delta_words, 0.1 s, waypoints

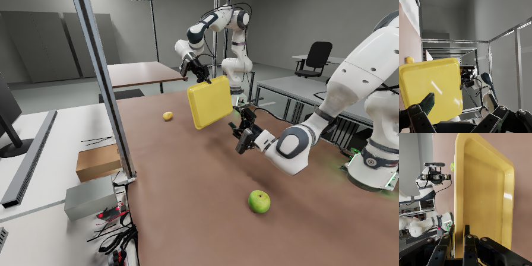R 54 280 1068, 54 56 -63, -33 83 45, 15. L 151 341 749, -57 -29 77, 17 -96 -24, 84. Camera 624, 0 50 86, 100 1 0

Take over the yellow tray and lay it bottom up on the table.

R left 42 up 13 near 38 tipnear 15 cw 1 tipright 9 close 15 L right 0 tipaway 0
